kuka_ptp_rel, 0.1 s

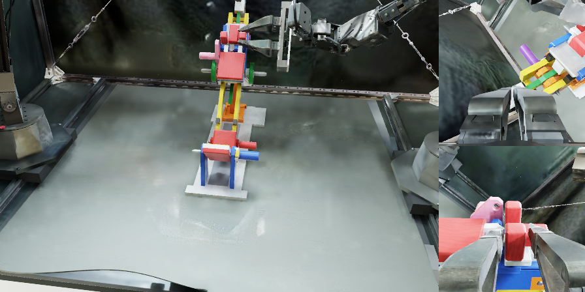R joints -36 -1 42 -48 -52 -13, 173 -21 262, 0 100 0, 69 0 72, 19. L joints 33 8 -15 -7 54 82, 285 1 317, 24 -62 -75, -59 52 -62, 0. Camera -745 -87 587, 82 11 -56, 13 -99 0

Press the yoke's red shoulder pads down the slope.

R: GRIP(18.5)
L: PTP_REL {A1 0.20, A2 0.14, A3 0.15, A4 -0.18, A5 -0.25, A6 0.28}
